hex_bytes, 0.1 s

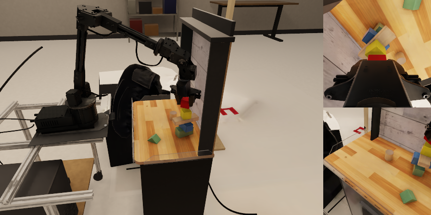R 80 326 604, 11 96 25, -91 -1 42, 30. Camera 466, 0 50 86, 100 0 0

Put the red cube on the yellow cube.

8008008007FD7EE7FEA98
